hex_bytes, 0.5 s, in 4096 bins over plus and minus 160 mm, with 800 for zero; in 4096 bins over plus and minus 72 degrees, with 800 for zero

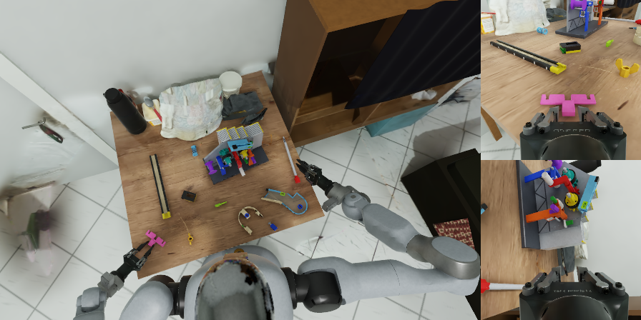R 243 1091 402, -63 28 73, -2 -94 34, 26. L -424 1249 67, 47 50 73, 84 0 -54, 32. Camera 1264, -1 93 36, 100 1 0

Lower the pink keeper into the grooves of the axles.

800800800800800800BE07FE8008587FB803801FFF
